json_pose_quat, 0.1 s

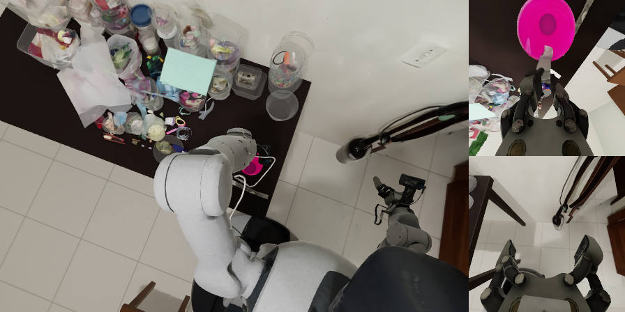R 454 -246 192, 80 10 -59, 13 -99 0, 121. L 293 332 197, 0 0 -100, -95 -31 -1, 11. Camera 157 284 1151, 15 6 -99, 40 -92 0
{"right": {"position": [0.454, -0.246, 0.192], "rotation": [0.030, -0.889, -0.055, -0.453], "gripper": 0.121}, "left": {"position": [0.293, 0.332, 0.197], "rotation": [0.003, -0.811, 0.586, 0.000], "gripper": 0.011}}

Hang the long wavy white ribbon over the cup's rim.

{"left": {"position": [0.293, 0.331, 0.184], "rotation": [0.001, -0.810, 0.587, -0.001], "gripper": 0.000}}
